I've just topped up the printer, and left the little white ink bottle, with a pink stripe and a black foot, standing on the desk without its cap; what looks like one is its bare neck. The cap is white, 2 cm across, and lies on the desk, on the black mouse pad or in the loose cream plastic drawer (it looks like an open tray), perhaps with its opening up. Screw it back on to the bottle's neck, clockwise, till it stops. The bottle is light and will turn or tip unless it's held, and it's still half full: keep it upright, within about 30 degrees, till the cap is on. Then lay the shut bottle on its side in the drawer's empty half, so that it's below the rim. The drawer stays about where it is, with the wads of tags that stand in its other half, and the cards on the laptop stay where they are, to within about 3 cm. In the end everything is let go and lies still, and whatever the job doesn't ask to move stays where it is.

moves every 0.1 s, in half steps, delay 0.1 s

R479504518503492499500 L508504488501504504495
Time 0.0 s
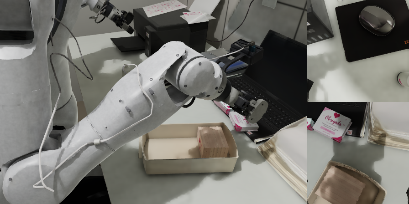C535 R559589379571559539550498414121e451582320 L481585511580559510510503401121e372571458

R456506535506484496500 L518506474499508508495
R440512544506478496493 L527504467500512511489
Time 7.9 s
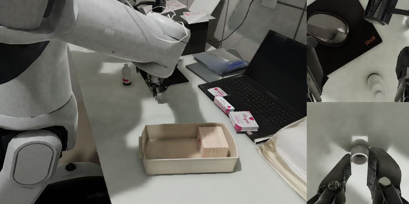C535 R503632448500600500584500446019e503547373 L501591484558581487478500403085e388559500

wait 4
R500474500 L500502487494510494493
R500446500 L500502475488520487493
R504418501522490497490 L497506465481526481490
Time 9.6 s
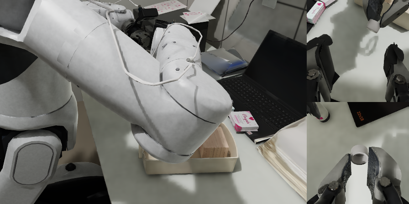C535 R505594442486552584598517506018e507547312 L503591456554519418417493444053e393557503

R507498473554476496490 L498512440474542472493e613490523
R510504472554476496490 L506510441482532479492e595504502
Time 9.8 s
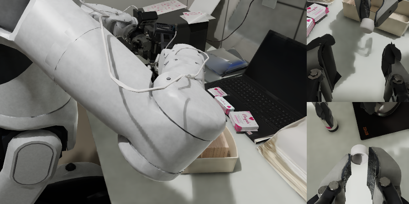C535 R505593440480537591598513516018e505548309 L503591453547510412412496452050e399555506

R509504475556476497490 L514508437488522487500e575510491
R509508482543482498490e484540526 L515504452496510494500
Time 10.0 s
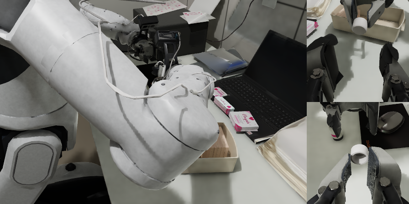C535 R506592437469513594595504531018e502552309 L504592445537501407407500463044e408556506

R504508489530486500490e489534530 L511502468
R503502497515494501490 L506500483
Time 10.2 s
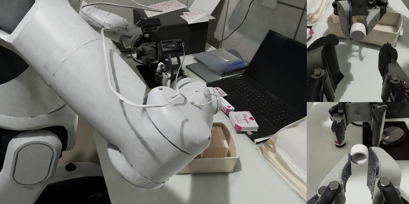C535 R506592435465504594594501535018e501554311 L505592443536500407407500464044e411556505

R502504501 L503498492e508492507
Le506490508
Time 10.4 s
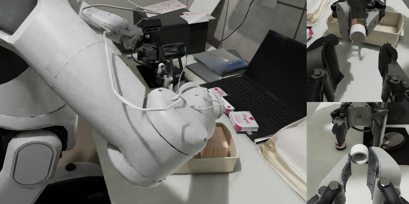C535 R507592435464501593593499536018e501556312 L505592441536500407407501464044e412556505

hold
hold
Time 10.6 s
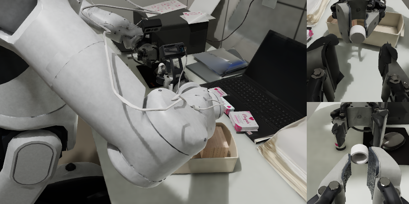C535 R507592435464501593593499536018e501556312 L505592441536500407407501464044e412556505

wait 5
L503500491500500500493
L507498486500500500493
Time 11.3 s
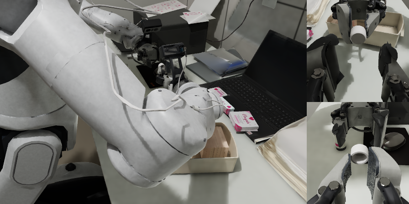C535 R506592435464501593593500536018e501556312 L506593441536501407407501464042e412556505

L509496482
L508494484e517484512
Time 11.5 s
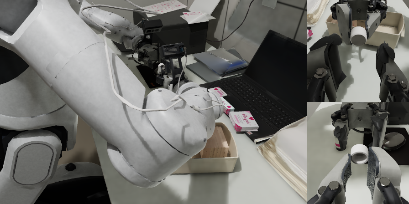C535 R506592435464501593593500536018e501556312 L506593439536501407407500464037e413556505

L507494486e519478517
L501498490
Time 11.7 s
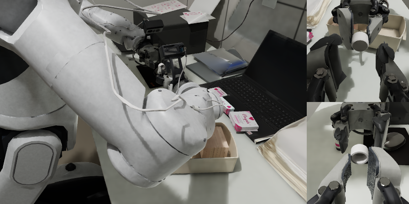C535 R506592435464501593593500536018e501556312 L507592438537500407407500463037e414555506

L503498491
L506498489
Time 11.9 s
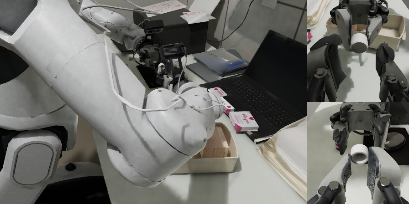C535 R506592435464501593593500536018e501556312 L507592437536501407407501464037e416554507

L503496491e514486509
L502496494500500500463e511484510
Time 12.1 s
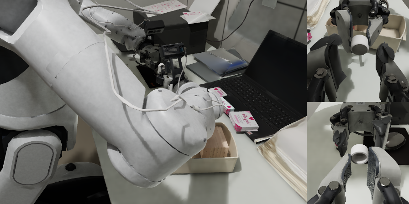C535 R506592435464501593593500536018e501556312 L508592436537500407407500463037e416553507

L498498499500502500463
L501498498500500500476
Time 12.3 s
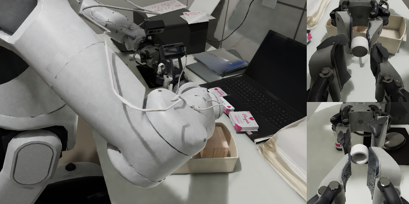C535 R506592435464501593593500536018e501556312 L508592436536500407407500464022e417552508

L501498498500500500482
L501498498500500500482
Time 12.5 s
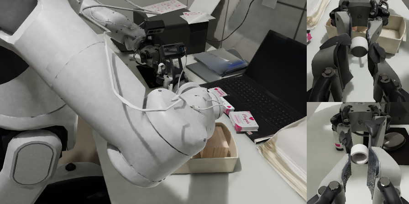C535 R506593435464501593593500536018e501556312 L508592436536501407407500464019e417552508

L501498498500500500482
hold
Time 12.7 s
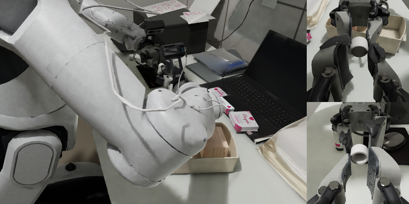C535 R506593435464501593593500536018e501556312 L508592436536501407407500464019e417552508

hold
hold
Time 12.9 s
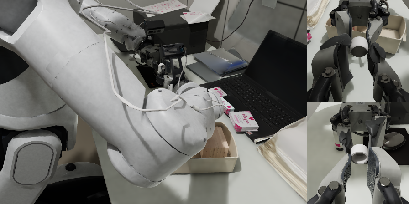C535 R506593435464501593593500536018e501556312 L508592436536501407407500464019e417552508

hold
R500500500500500500523
R500500500500500500523
R500500500500500500518
